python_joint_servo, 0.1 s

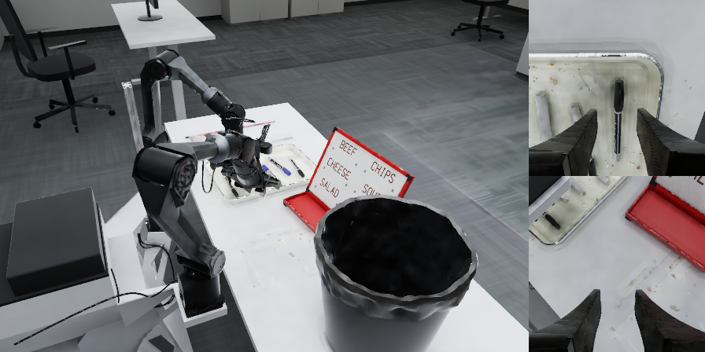R joints 38 67 -41 6 39 -10, 207 -106 166, 33 34 -88, 70 -71 -1, 34. L joints -38 96 -54 0 52 45, 218 111 66, -2 3 -100, -100 -3 2, 38. Camera -132 -993 840, 32 77 -55, 92 -38 -1
right.servo_j([0.661, 1.161, -0.723, 0.106, 0.682, -0.172])
right.gripper.move(0.034)
left.servo_j([-0.657, 1.680, -0.950, 0.000, 0.914, 0.779])
left.gripper.move(0.038)

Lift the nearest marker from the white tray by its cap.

right.servo_j([0.661, 1.162, -0.724, 0.104, 0.682, -0.172])
right.gripper.move(0.033)
left.servo_j([-0.663, 1.683, -0.954, -0.006, 0.913, 0.779])
left.gripper.move(0.037)
